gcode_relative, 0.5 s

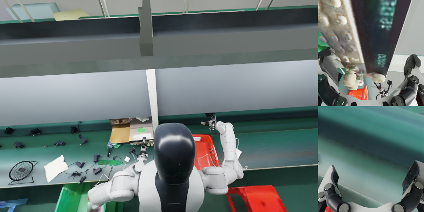R 555 -443 158, 74 31 -60, 38 -93 -2, 120. L 385 170 152, 99 -12 -12, 11 -1 99, 115. Camera -90 42 1258, 62 -2 -79, -6 -100 -3

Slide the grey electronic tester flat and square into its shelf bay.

T2 G91 G1 X5.4 Y2.7 Z0.0 A-0.1 B-0.3 C0.4 S114.7
